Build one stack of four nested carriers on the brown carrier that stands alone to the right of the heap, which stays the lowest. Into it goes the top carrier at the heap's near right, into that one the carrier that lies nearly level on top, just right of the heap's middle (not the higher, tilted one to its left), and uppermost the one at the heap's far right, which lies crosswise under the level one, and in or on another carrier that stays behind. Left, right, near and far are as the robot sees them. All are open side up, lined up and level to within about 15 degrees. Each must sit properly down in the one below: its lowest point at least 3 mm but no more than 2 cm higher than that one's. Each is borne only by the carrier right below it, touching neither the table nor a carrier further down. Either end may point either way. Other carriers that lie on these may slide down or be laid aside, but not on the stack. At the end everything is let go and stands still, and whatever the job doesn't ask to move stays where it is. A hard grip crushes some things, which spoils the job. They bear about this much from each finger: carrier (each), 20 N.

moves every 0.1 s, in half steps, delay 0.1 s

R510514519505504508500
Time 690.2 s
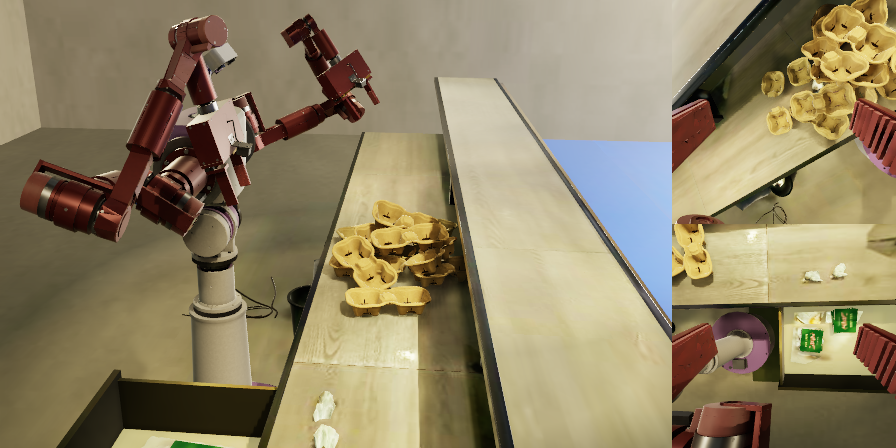C520 R455609583528596503487507401092e407598521 L526610788555583494441534427092e503608855

R520528536509508513500 L502498504
R537550562517514524500 L502498504
R549566585524518532500
R552572593526518535500
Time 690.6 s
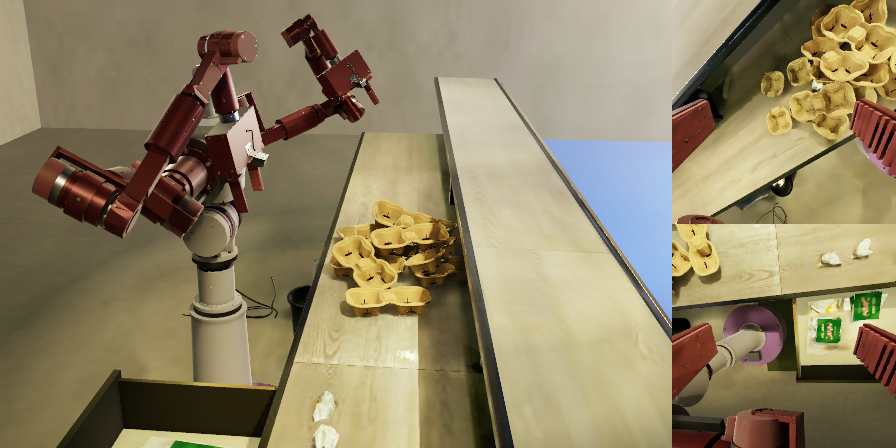C520 R461617594516598511477515404092e413595522 L526610788555583494440534427092e503608855

R555574597526520537500e556472514
R555576597526520537500e562472517
R557576596526520535500
R557574598526520533500
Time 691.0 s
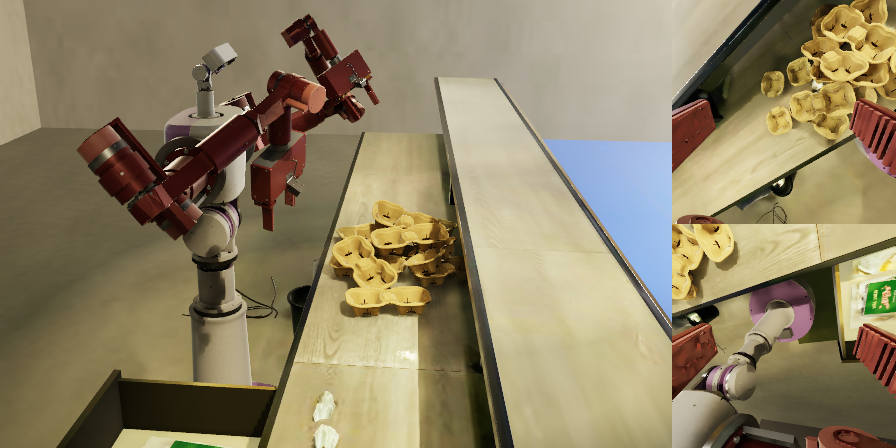C520 R474633615493595531458525413092e426591525 L526610788555583494440534427092e503608855

R557574598524520536500
R557574598524518532500
R557576600521518528500
R559574600518516522500
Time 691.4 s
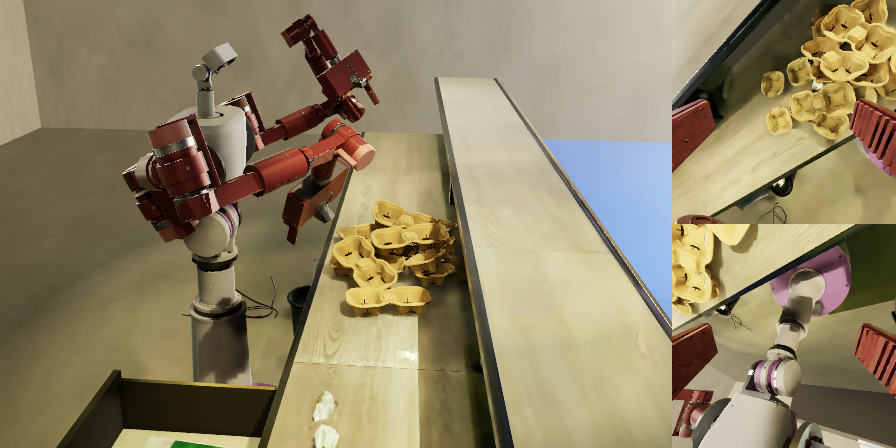C520 R486649637477584550439528426092e445592530 L526610788555583494440534427092e503608855

R561572600516516518500
R557572600514514515500
R559572600513512511500
R559572600511512509500
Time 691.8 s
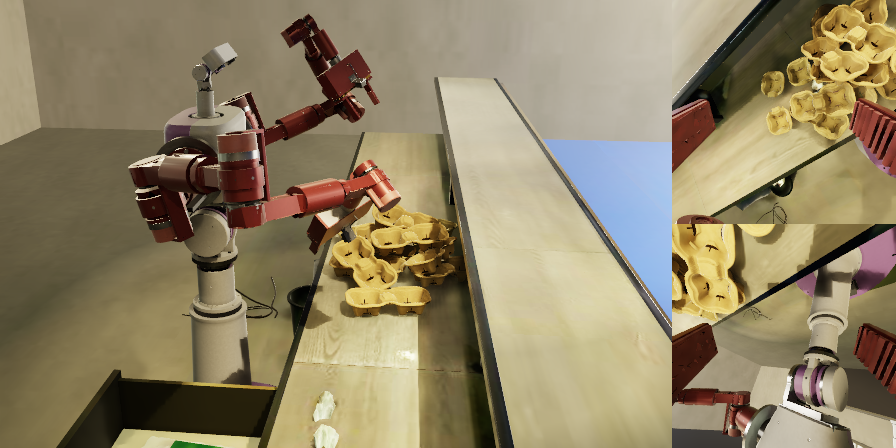C520 R499665659474574562427528437092e465599540 L526610788555583494440534427092e503608855

R559570600509512507500
R559570602509512507500
R559570600509512507500
R555568599509510505500
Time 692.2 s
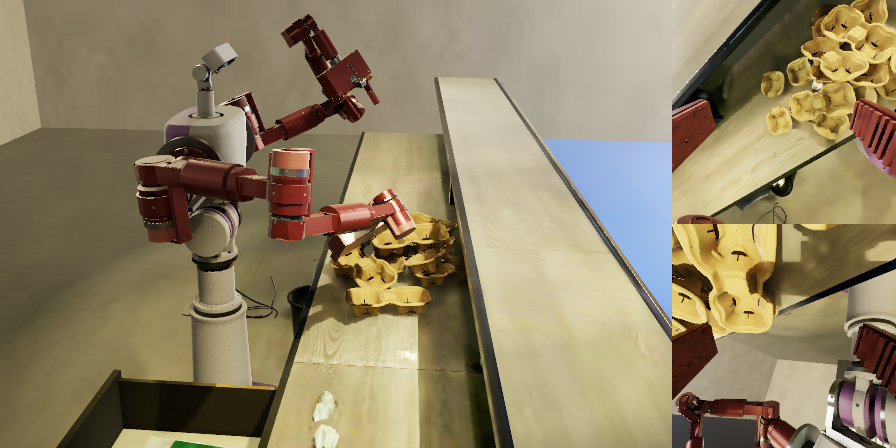C520 R513680681477567570420527447092e482610553 L526610788555583494440534427092e503608855

R555566597511510505500
R540550572509508505500
R525534546504506504500
R511516523
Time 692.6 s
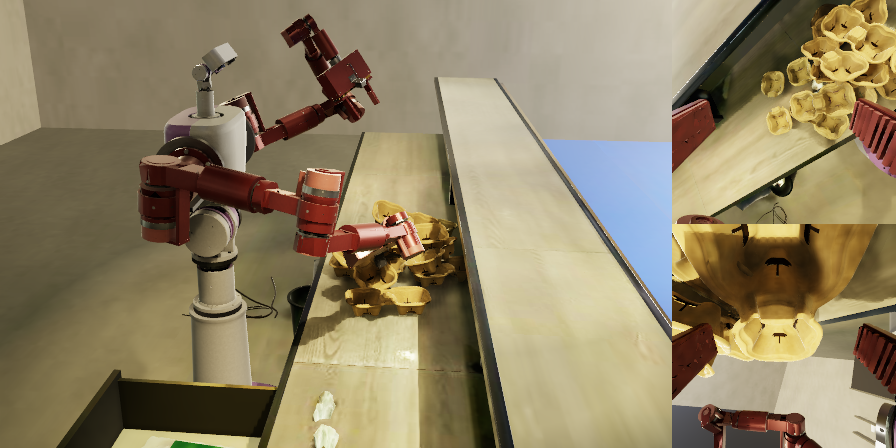C520 R523692698480562575415527454092e491622566 L526610788555583494440534427092e503608855

R504504504
hold
hold
R500506496500502498500
R498512496500504496500
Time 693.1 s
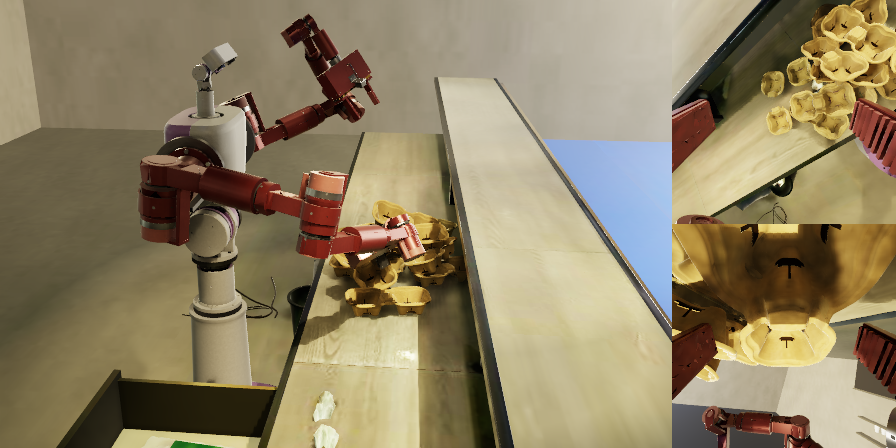C520 R524693700480562576415528456092e493624568 L526610788555583494440534427092e503608855

R496510502
R499508508
R501504506
hold
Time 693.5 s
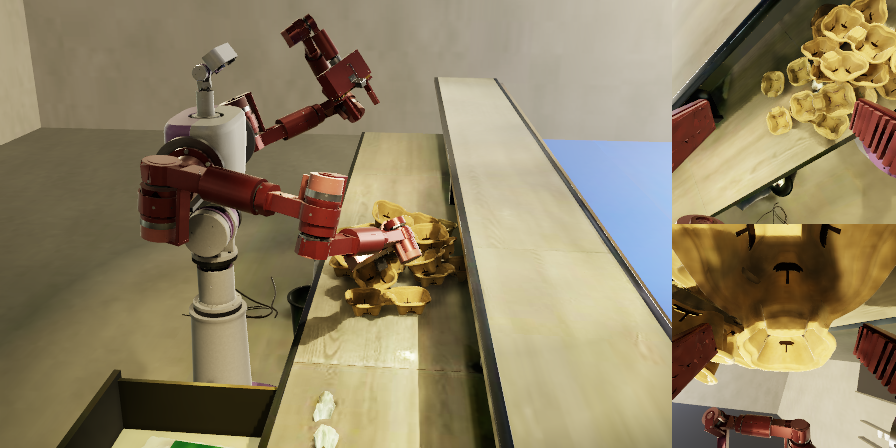C520 R523695701482562576415529457092e492624567 L526610788555583494440534427092e503608855

hold
hold
R498506502
R497510506
R496518519
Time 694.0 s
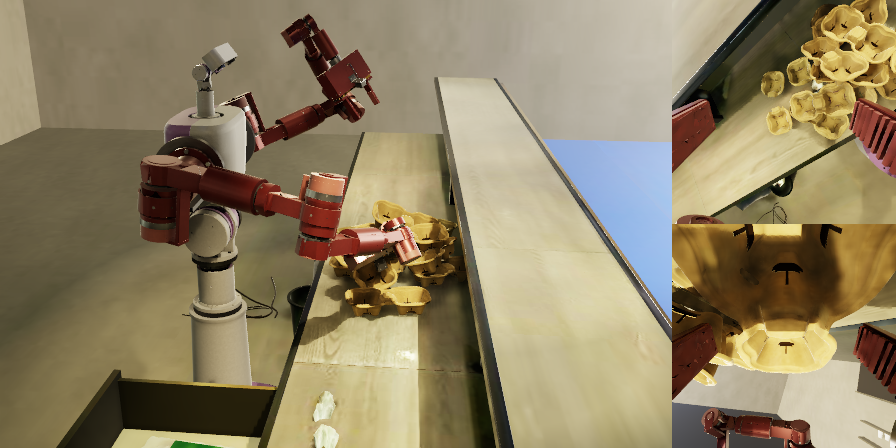C520 R523696701482562577415529457092e492625568 L526610788555583494440534427092e503608855

R493524527
R493522527
R494516521
R497508510
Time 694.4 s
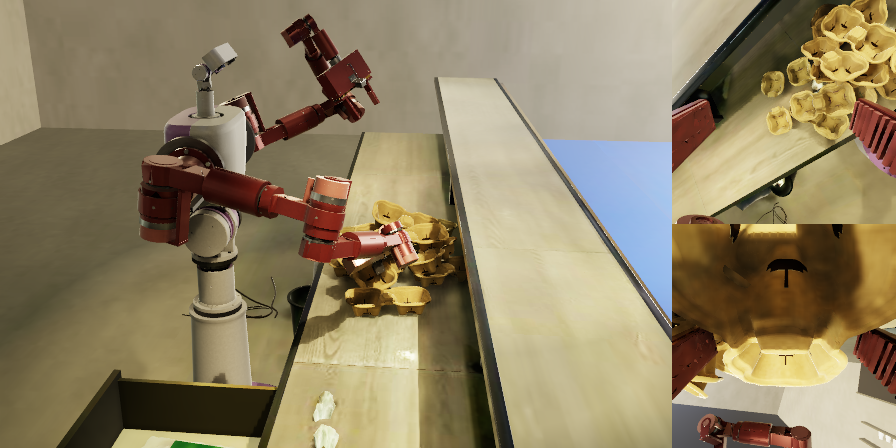C520 R522700706482562577415529457092e494627571 L526610788555583494440534427092e503608855

hold
hold
hold
hold
R500500500487504493500
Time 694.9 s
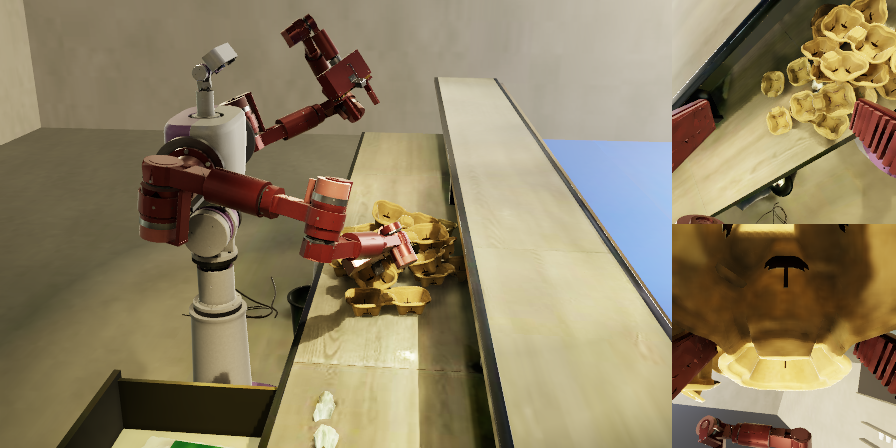C520 R522700707482562576415529457092e495626572 L526610788555583494440534427092e503608855

R502500498475508489500
R502498496470508483500
R504492498466510480500
R502498496472508485500
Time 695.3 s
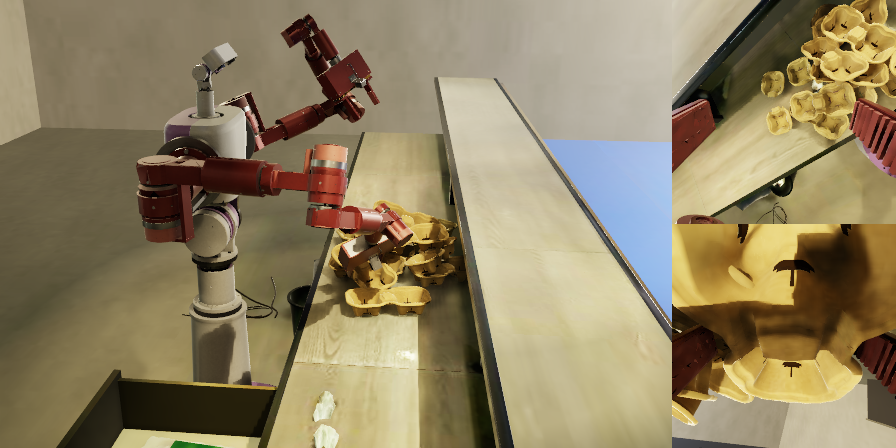C520 R522701706493576564414528458092e496611578 L526610788555583494440534427092e503608855

R502496500483502488500
R500498500491502495500
hold
hold
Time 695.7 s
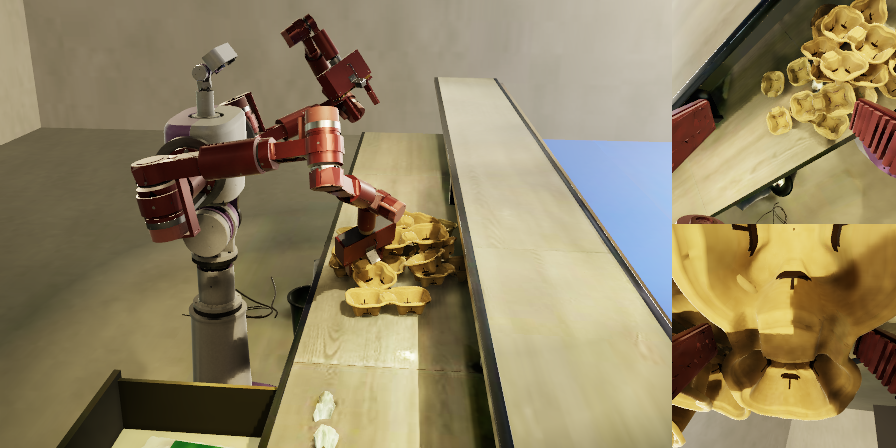C520 R522701706500583555414529457092e497597587 L526610788555583494440534427092e503608855

hold
hold
R498500498491498507495
R496500496481496512495
R496500500489496507495
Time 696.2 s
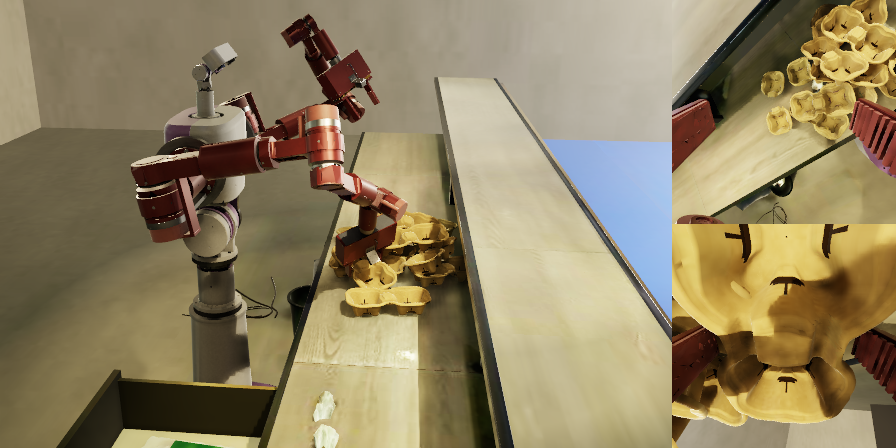C520 R522701705497586551414523455089e497596589 L526610788555583494440534427092e503608855

R498500502498498502495
R500500500500500500495
R500500500500500500495
R500500500500500500495
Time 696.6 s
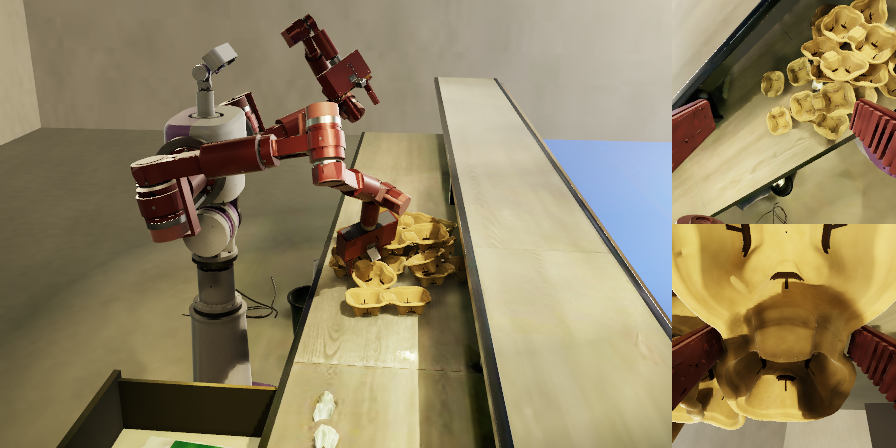C520 R521701706494587548414520453083e498596592 L526610788555583494440534427092e503608855

R500500500500500500495
R494488505500500502495
R487476509501500506495
R493466493494488505495
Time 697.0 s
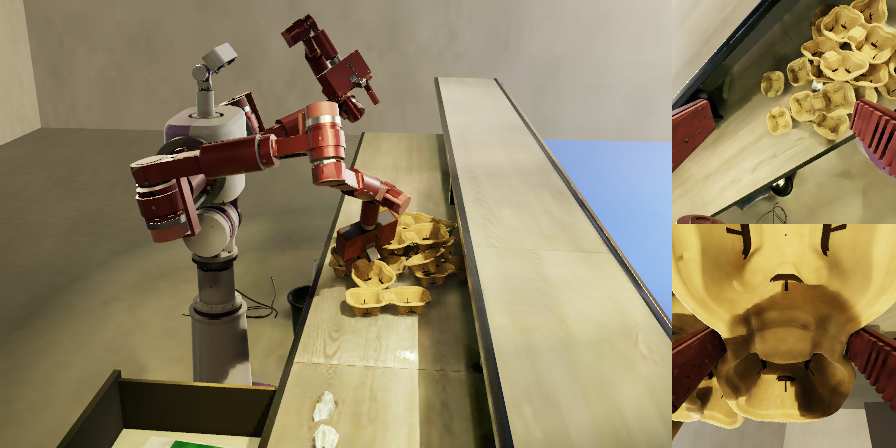C520 R520699706493587548414519453081e498595592 L526610788555583494440534427092e503608855

R499464472486476501508
R512466446480462498500
R524468427475450495500
R528478423477444492500
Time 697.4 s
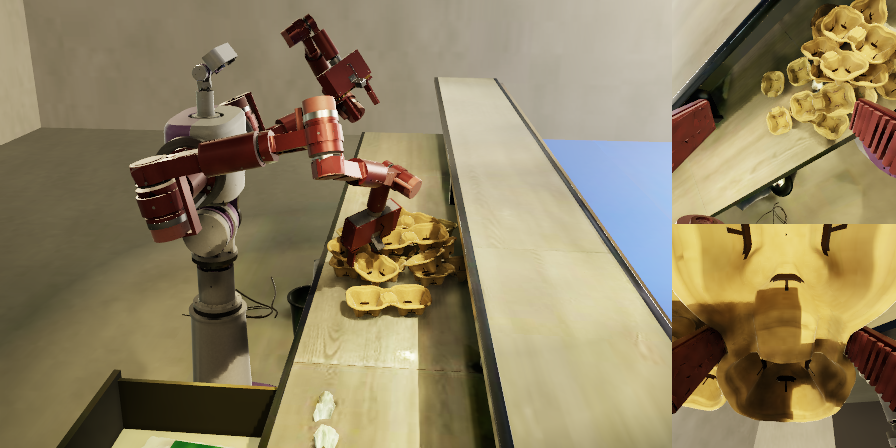C520 R521692697483592535427512433081e497593594 L526610788555583494440534427092e503608855

R532488424481442492500
R532498428485442492500
R534502428487442491500
R537506430489442491500
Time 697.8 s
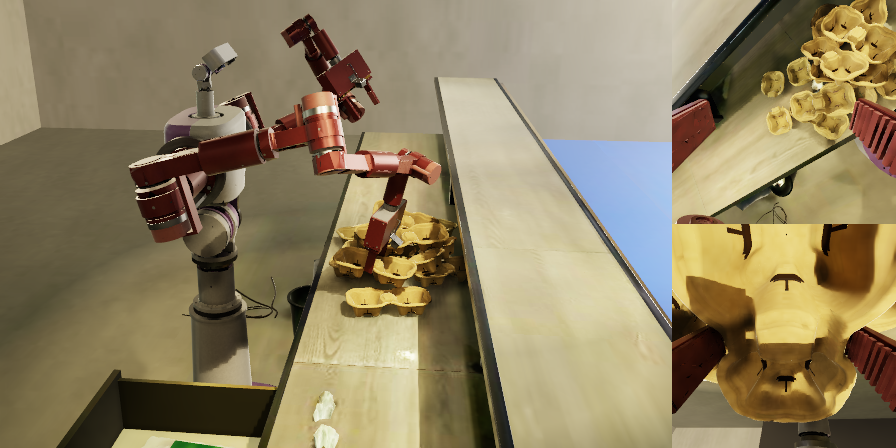C520 R529690681479597513465505406081e497592597 L526610788555583494440534427092e503608855

R537510434491442493500
R527508449493456495500
R518506466495472494500
R510504483498486498500
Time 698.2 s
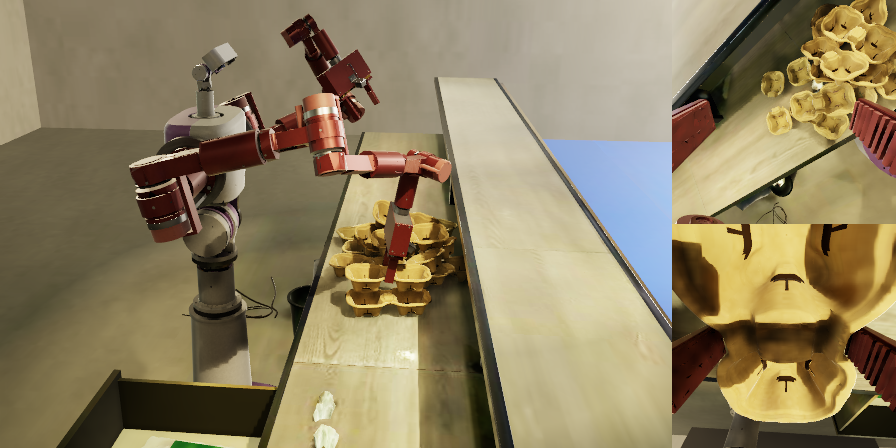C520 R536691669482598500502500400081e498593598 L526610788555583494440534427092e503608855

hold
hold
hold
hold
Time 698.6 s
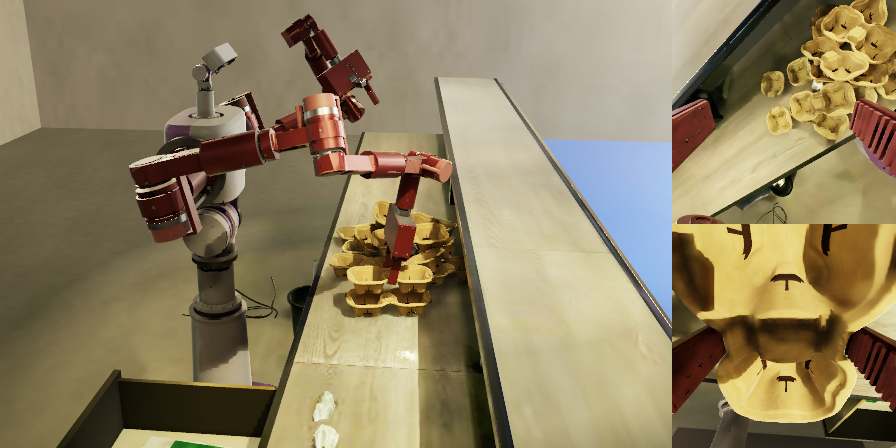C520 R537691668483599498506500400081e498593598 L526610788555583494440534427092e503608855

R496516496500500498500
R493532491498500496500
R493542493
R498546498
R500534500
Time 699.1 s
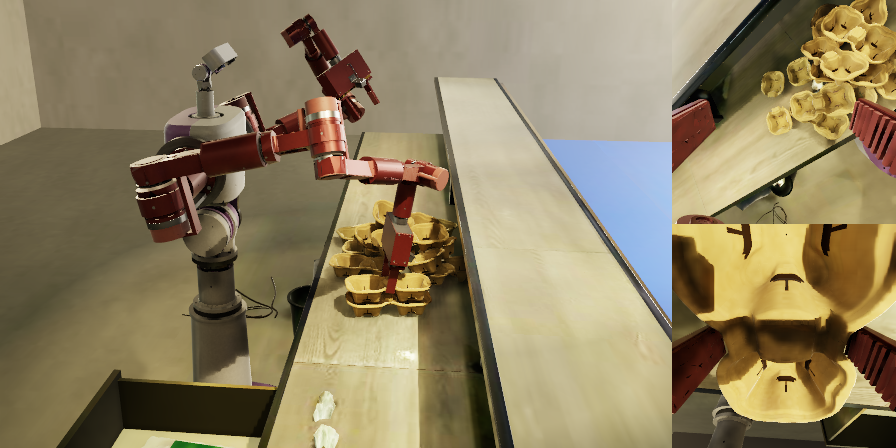C520 R536698667484599498507499400081e498595597 L526610788555583494440534427092e503608855

R500522498
R500510500
hold
hold
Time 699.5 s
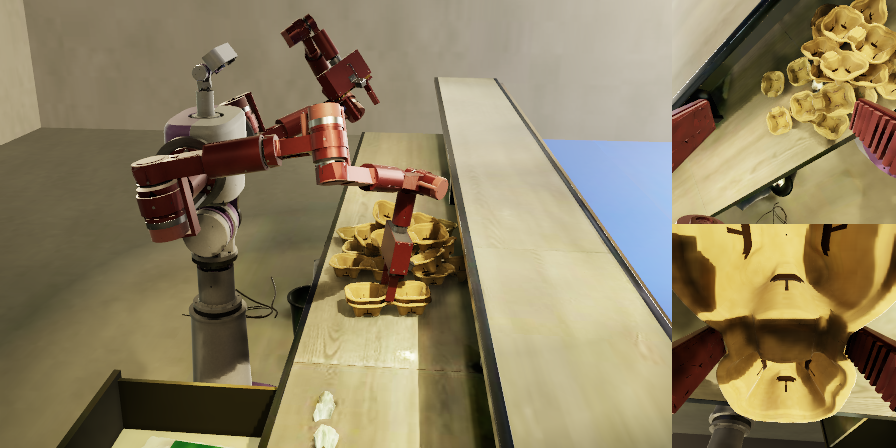C520 R535702666484599498507499400081e499597597 L526610788555583494440534427092e503608855

hold
R500500500500500500514
R500500500500500500512
R502482502 L509522491498496514500e482490520
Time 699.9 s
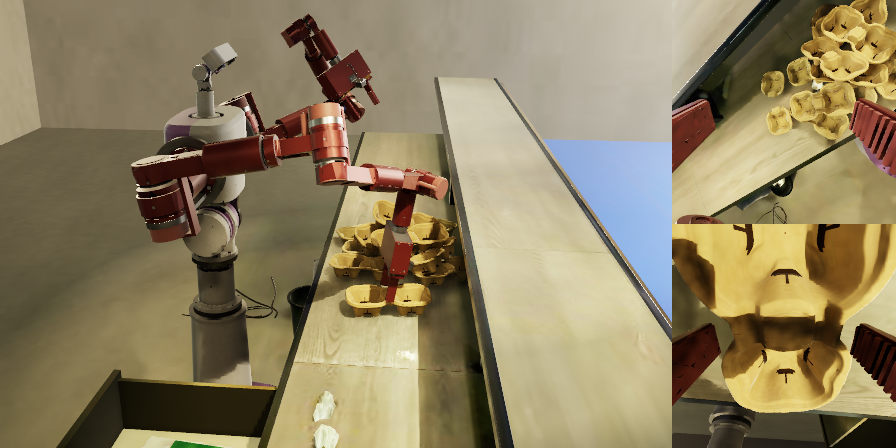C520 R535702667484599498507499400090e499597597 L526610788555583494440534427092e503608855

R504466502 L518546482493492527500e482494520
R519448526519508494500 L531578472489484545500
R532434551537514490500 L542606461485480564500
R544430572553520488500 L546616457483478570500
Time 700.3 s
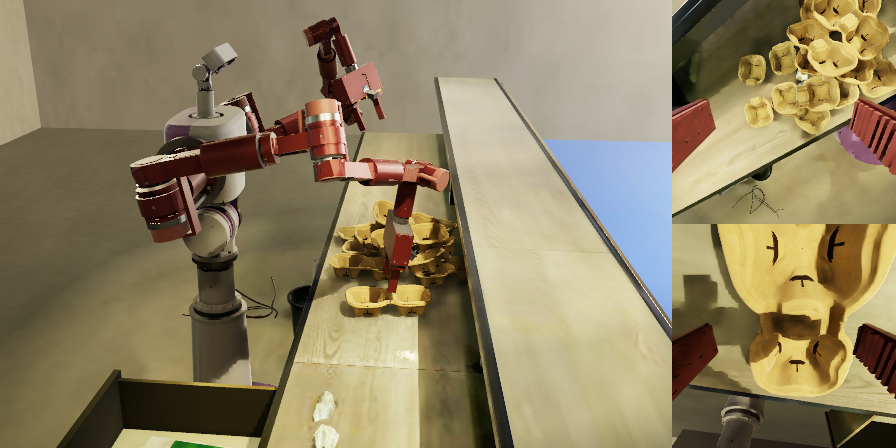C520 R538695671487599507503508400092e498596593 L532622783532594492441513421092e503610856

R554430587565526485500 L545620453484478572500e525546471
R558434594569528485500 L549624450483478568500e526548465
R561440600569528485500 L551622452485478562500
R565474600557526486500 L553616452489482549500
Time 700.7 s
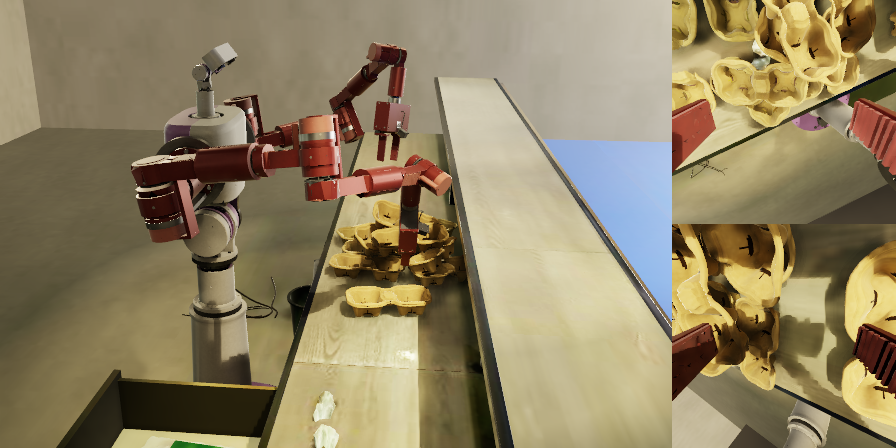C520 R550679690504584554489554416092e495601578 L542647773484597480458475413092e509621849

R563506602543522489500 L551616450492484537500
R542526576524512495500 L538584462494490521500
R525532546508506499500 L525558473497494508500
R510520519 L513526487
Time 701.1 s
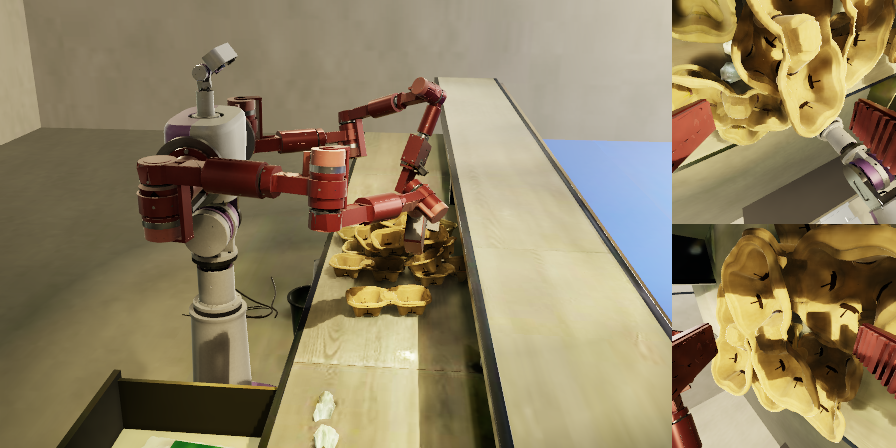C520 R561680708516567573483575435092e497615578 L552667764465589472474462411092e514630839

R501506506 L504508498
hold
hold
hold
R506510499500502500460 L497514494502502500460
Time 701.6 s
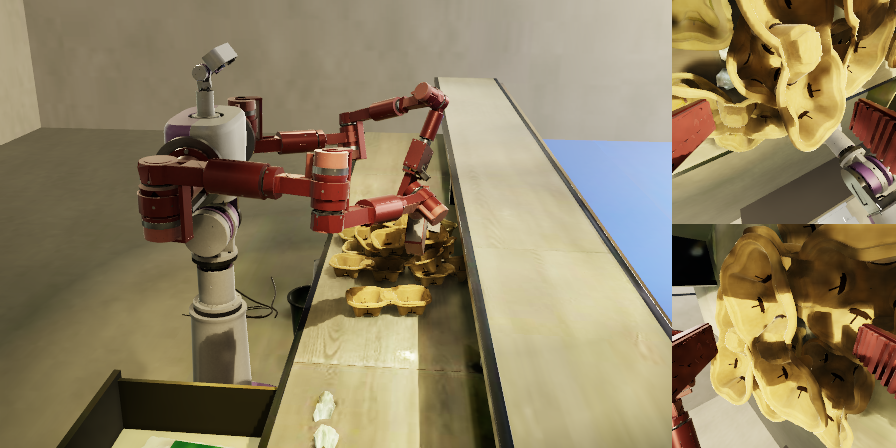C520 R561681710517566573483575436092e498616581 L553670763464589472475462411092e514632838

R508520501498502500460 L495528488504502500460
R508528517498502500460 L491536487502502500460
R510534535500500500472 L485542488500500500472
R506532534500498500488 L485536490500500500488
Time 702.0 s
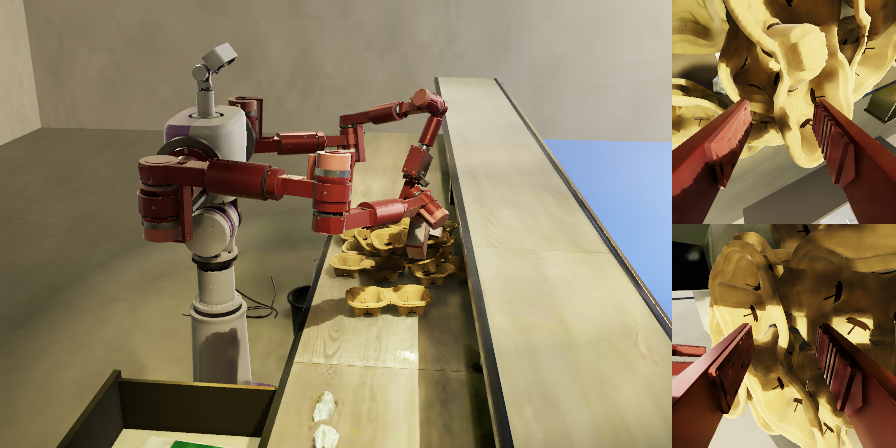C520 R564686712518567572482574436037e499618583 L552675760464589473474463411036e514634838

R505526526500500500495 L489528493
R503512514 L494516497
R498502504 L498504500
hold
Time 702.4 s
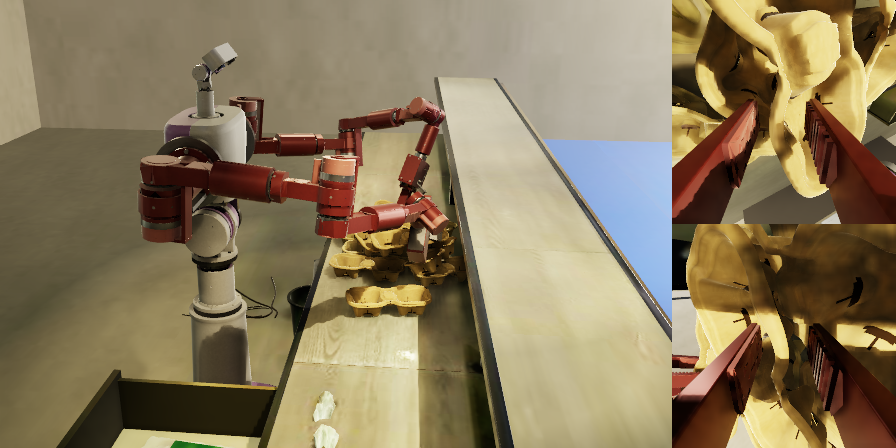C520 R564690717518567572482575436029e500622588 L550680759464589473473463411030e513637838

hold
R500500500500500500478 L500500498500500500477
R500500500500500500478 L500500500500500500477
R500500500500500500494 L500500500500498500495
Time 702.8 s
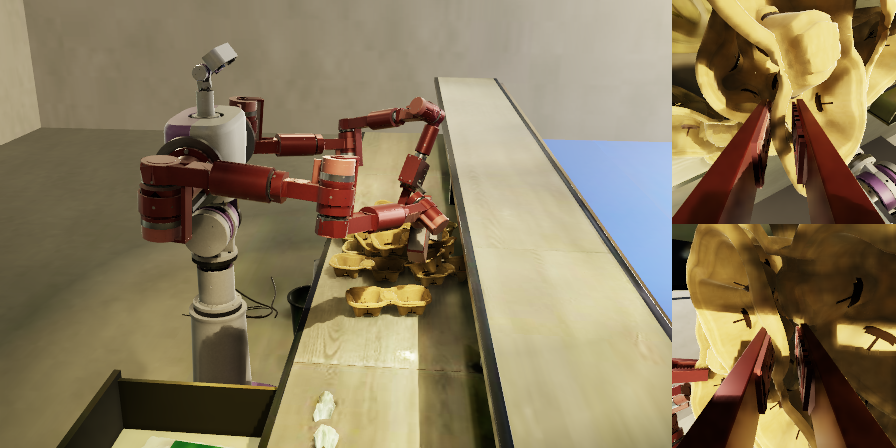C520 R564690717518567572482575436010e500622588 L550680759464589473473463411009e513637838

hold
hold
hold
R500500500500500500507
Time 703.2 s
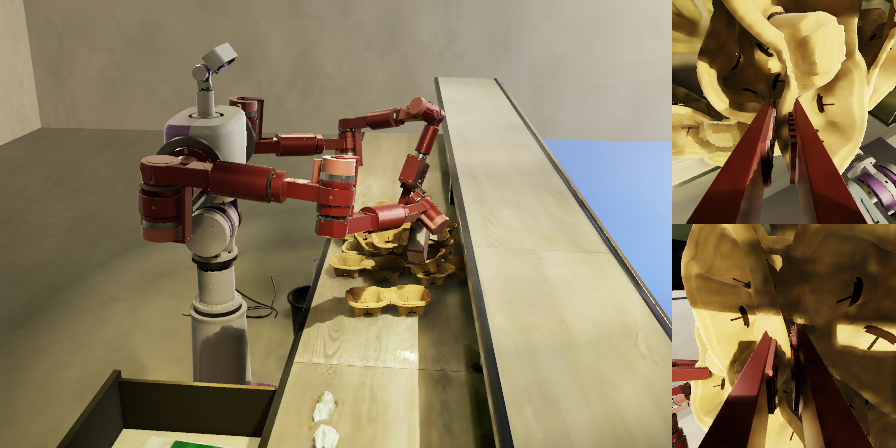C520 R564690717518567572482575436006e500621588 L550680759465590473474463411007e513637839

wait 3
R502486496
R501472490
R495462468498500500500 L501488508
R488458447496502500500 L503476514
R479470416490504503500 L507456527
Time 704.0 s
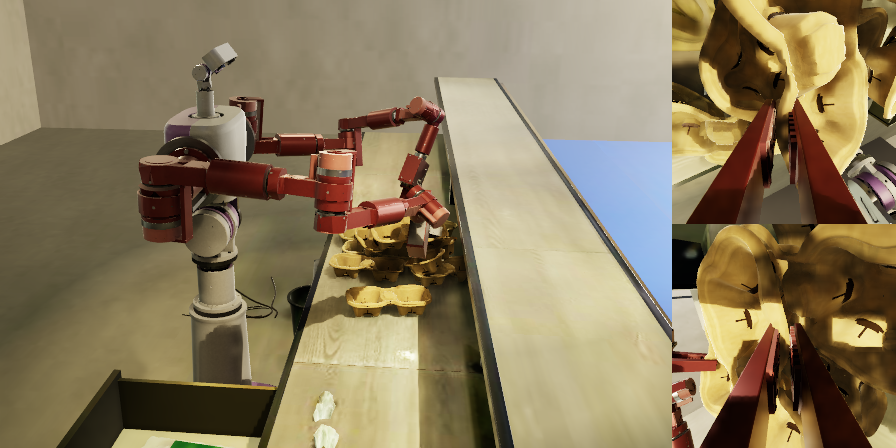C520 R563685712518568572482574435005e499617583 L550679760464590473474463411007e513636840

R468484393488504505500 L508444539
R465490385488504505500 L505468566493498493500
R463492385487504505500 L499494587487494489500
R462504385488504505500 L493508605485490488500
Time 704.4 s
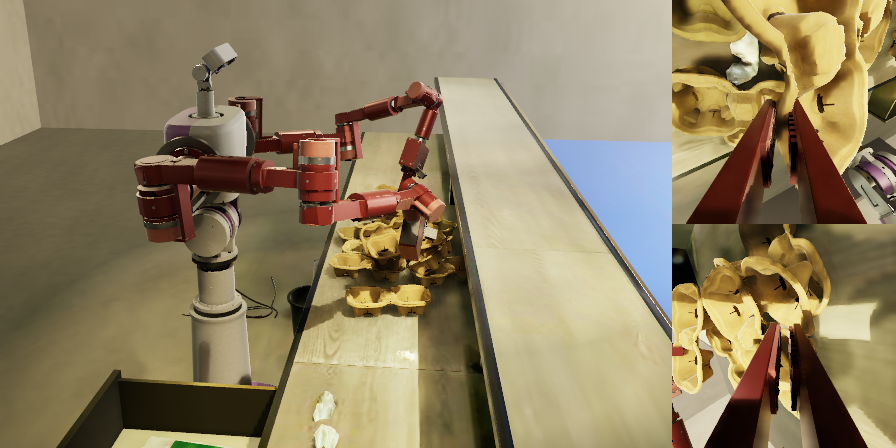C520 R556681690517574565478567429004e491608568 L551671771468590470474461412007e509634847

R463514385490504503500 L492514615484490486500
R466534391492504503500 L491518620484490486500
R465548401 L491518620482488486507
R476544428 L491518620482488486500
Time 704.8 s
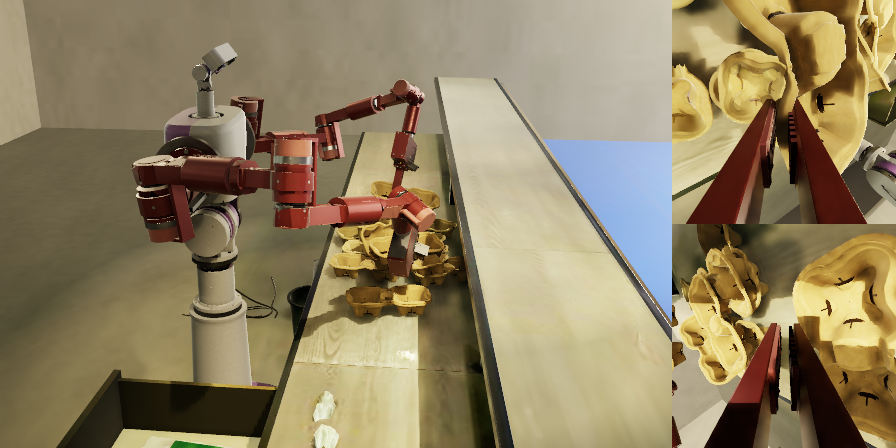C520 R548686667516578560474562426004e481605553 L550674795480588457475453415007e491639867

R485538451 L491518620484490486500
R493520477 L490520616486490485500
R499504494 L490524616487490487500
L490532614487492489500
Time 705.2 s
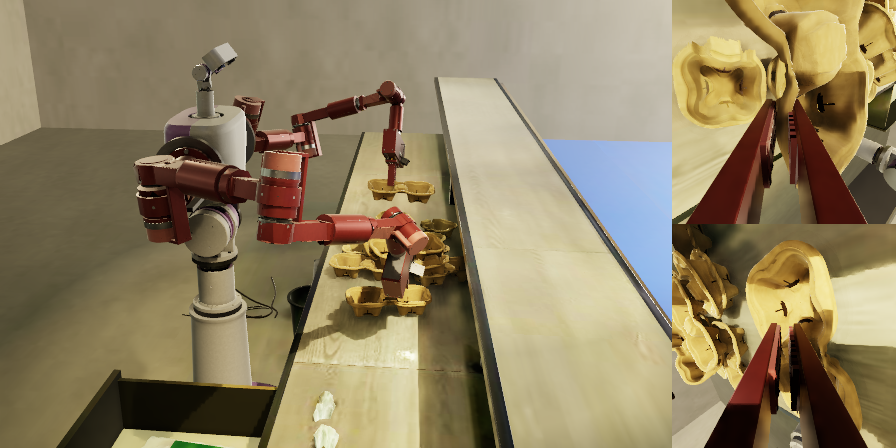C520 R545693658517579559473561426004e475608546 L548677820493584446474446420006e470641881

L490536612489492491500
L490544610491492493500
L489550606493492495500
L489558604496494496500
